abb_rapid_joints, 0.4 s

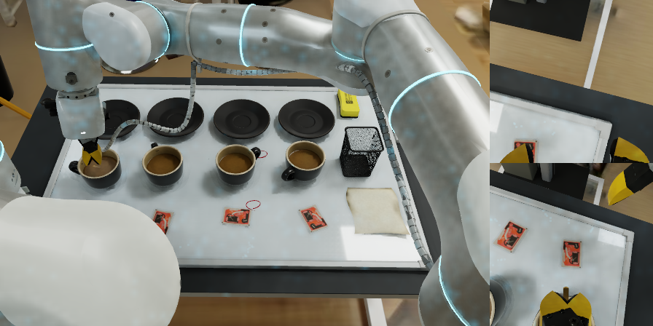R joints -92 -4 -5 65 -70 2 -37, 652 346 133, -29 3 -96, -23 97 10, 4. L joints 133 94 58 127 67 62 85, 485 427 110, 0 0 -100, -16 99 0, 67. Camera 68 42 831, 64 -3 -77, -3 -100 1
T_ROB_R: MoveAbsJ [-92.3,-4.3,-5.2,65.4,-70.4,2.4,-36.6], vmax, fine, tool0;
T_ROB_R: g_MoveTo 4.2;
T_ROB_L: MoveAbsJ [133.3,94.1,57.7,127.2,67.2,62.0,84.9], vmax, fine, tool0;
T_ROB_L: g_MoveTo 67.2;

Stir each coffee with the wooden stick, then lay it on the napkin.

T_ROB_R: MoveAbsJ [-94.8,-7.0,-4.1,56.1,-59.9,0.6,-32.5], vmax, fine, tool0;
T_ROB_R: g_MoveTo 0.0;
T_ROB_L: g_MoveTo 67.8;
